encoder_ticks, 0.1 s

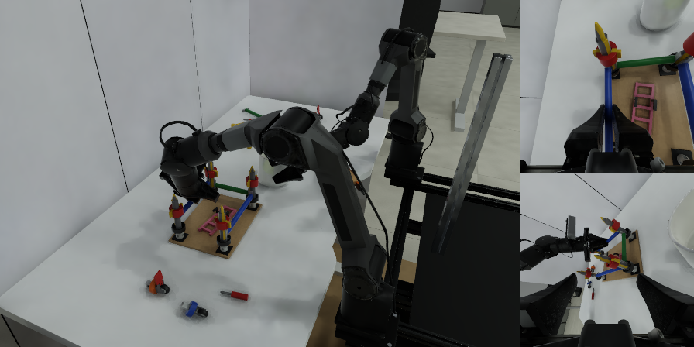R joints 65 104 -43 31 -40 44, 268 69 115, 69 65 -32, 11 -53 -84, 99. L joints -1 113 -82 -36 53 110, 434 195 67, 21 -48 -85, -97 -5 -22, 12. Camera -31 842 643, 34 -77 -55, -91 -41 0
2791,3233,1555,2405,1588,2544,99,2032,3337,1110,1635,2653,3294,12

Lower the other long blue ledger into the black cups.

2791,3233,1555,2405,1588,2544,100,2031,3333,1116,1640,2658,3287,0
